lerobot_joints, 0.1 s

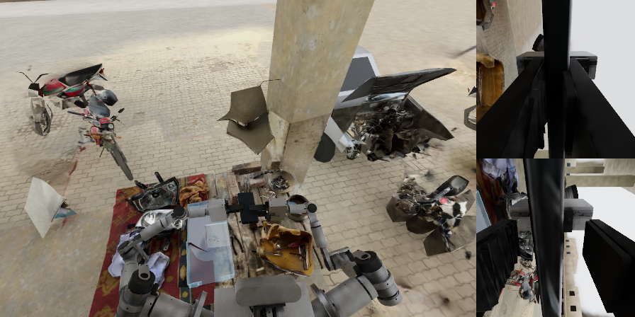R joints 128 -91 -77 -88 88 77 -146, 376 -24 308, 4 100 -4, 1 4 100, 47. L joints 43 61 -50 -94 -138 26 -14, 402 29 304, 4 -100 4, 0 4 100, 9. Camera -122 73 1206, 70 -4 -72, -7 -100 -1
{"right_j1.pos": 128.2, "right_j2.pos": -90.9, "right_j3.pos": -76.6, "right_j4.pos": -87.6, "right_j5.pos": 88.1, "right_j6.pos": 77.3, "right_j7.pos": -146.2, "right_grip.pos": 66, "left_j1.pos": 42.7, "left_j2.pos": 61.5, "left_j3.pos": -49.9, "left_j4.pos": -93.5, "left_j5.pos": -138.2, "left_j6.pos": 25.9, "left_j7.pos": -14.4, "left_grip.pos": 13}

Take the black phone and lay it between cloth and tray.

{"right_j1.pos": 129.5, "right_j2.pos": -88.9, "right_j3.pos": -75.0, "right_j4.pos": -89.6, "right_j5.pos": 88.9, "right_j6.pos": 79.0, "right_j7.pos": -142.0, "right_grip.pos": 66, "left_j1.pos": 43.9, "left_j2.pos": 56.8, "left_j3.pos": -52.7, "left_j4.pos": -96.3, "left_j5.pos": -140.1, "left_j6.pos": 27.9, "left_j7.pos": -16.4, "left_grip.pos": 0}
